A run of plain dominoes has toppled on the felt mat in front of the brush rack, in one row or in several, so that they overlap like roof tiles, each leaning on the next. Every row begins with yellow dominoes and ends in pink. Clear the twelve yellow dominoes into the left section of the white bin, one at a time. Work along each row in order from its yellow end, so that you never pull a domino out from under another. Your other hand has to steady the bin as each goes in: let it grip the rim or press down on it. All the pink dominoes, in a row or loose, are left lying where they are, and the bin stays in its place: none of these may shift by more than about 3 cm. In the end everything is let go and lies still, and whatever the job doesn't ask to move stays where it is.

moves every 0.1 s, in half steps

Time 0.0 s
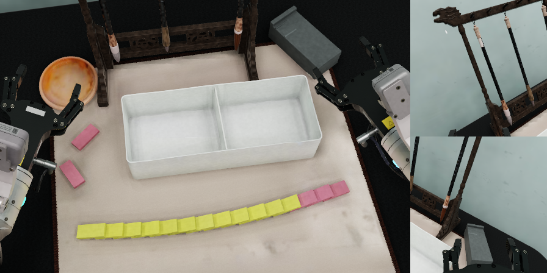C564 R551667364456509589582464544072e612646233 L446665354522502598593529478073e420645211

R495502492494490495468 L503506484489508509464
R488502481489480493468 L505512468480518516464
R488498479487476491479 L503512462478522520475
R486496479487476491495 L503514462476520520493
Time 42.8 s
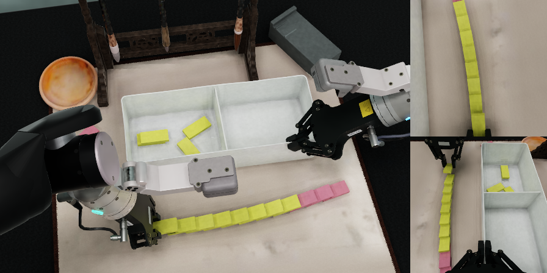C564 R532686335424564490487500599002e610610275 L483695307525597502510500401019e415596260

L509410537508488505490
L520418566510486505490
L527434583510486505490
L525456584510486505490
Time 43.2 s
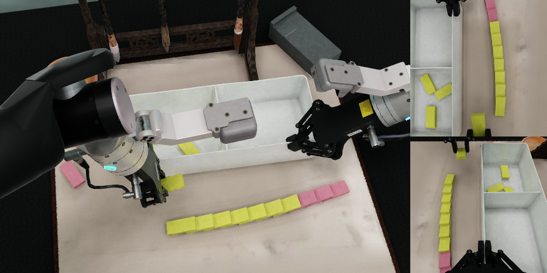C564 R532686335424564490487500599002e610610275 L486681320520597510520506402019e419591264

L521472576508488503490
L520480568506490503490
L520488570506490505490
L522498572506490505490
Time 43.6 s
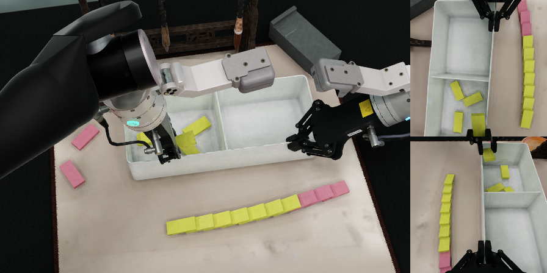C564 R532686335424564490487500599002e610610275 L490678332517597514527509404019e428590269

L520502568506490505490
L515526556504490504490
L514544547504490504490
L511550539504490504490
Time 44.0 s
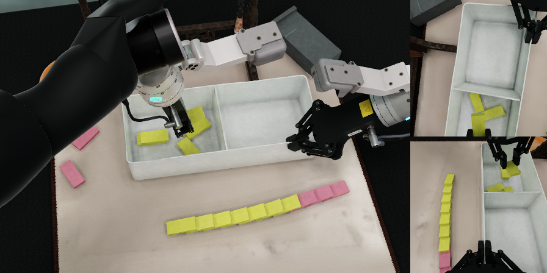C564 R532686335424564490487500599002e610610275 L493683346513597519534514407019e441594273

L508530523504494502490
L503528508
L502532504502496502490
L502534502
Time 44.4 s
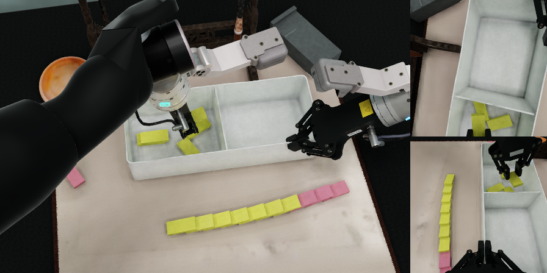C564 R532686335424564490487500599002e610610275 L494690348511597521537516408019e446598273

L502528500
L500520502502498500490
L500516502
L502516500
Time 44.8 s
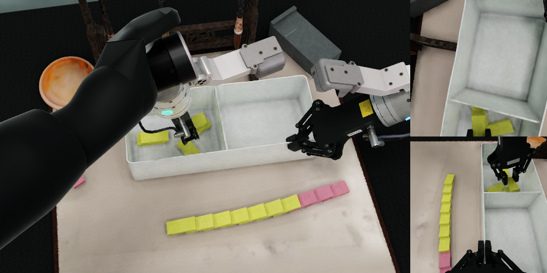C564 R532686335424564490487500599002e610610275 L494694348510597522538516409019e448601273

L502514502502498500490
L502514502
L502512500
L502506502
